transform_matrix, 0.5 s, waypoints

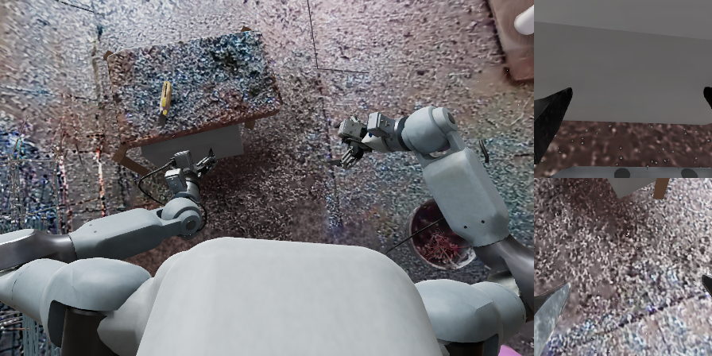R 385 -148 269, 9 54 -84, 99 -17 0, 101. L 369 258 139, 74 9 -67, 26 -95 16, 101. Camera 109 14 1202, 18 1 -98, 7 -100 0
right matrix: 0.136 0.986 0.095 0.385 0.826 -0.166 0.539 -0.148 0.547 0.005 -0.837 0.269; gripper: 0.101
left matrix: 0.623 0.265 0.736 0.369 0.295 -0.951 0.093 0.258 0.724 0.159 -0.671 0.139; gripper: 0.101

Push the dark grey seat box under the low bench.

right matrix: 0.136 0.986 0.095 0.384 0.825 -0.166 0.540 -0.148 0.548 0.004 -0.836 0.269
left matrix: 0.619 0.263 0.740 0.375 0.293 -0.952 0.093 0.259 0.728 0.159 -0.666 0.140
